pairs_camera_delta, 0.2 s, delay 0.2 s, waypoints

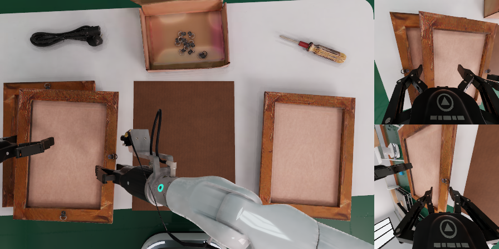R -203 115 748, -64 -4 77, 77 2 64, 52. L -392 38 761, 25 -19 95, 97 4 -25, 103. Camera 856, 1 -7 -100

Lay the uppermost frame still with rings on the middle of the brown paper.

R: position x=+62 y=-23 z=-18 rotation rx=+1.5 ry=+9.1 rz=-0.7 grip=+6 | L: position x=+125 y=-8 z=-5 rotation rx=-0.2 ry=+2.2 rz=+2.4 grip=-3
